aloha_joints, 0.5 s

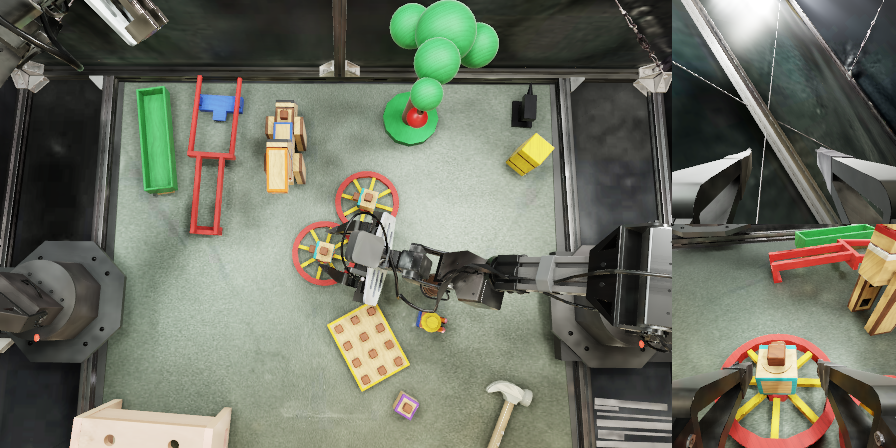R joints -9 22 42 9 -34 -7, 90 15 36, 20 84 -50, 97 -22 1, 53. L joints 55 -15 15 50 -40 -19, 325 127 552, 36 -83 42, -64 -55 -54, 44. Camera 14 -3 861, 15 1 -99, 1 -100 0
[0.954, -0.267, 0.264, 0.867, -0.694, -0.331, 0.76, -0.156, 0.390, 0.727, 0.160, -0.591, -0.114, 0.91]

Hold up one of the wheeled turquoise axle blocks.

[0.954, -0.267, 0.264, 0.867, -0.694, -0.331, 0.78, -0.154, 0.403, 0.725, 0.156, -0.591, -0.105, 0.93]
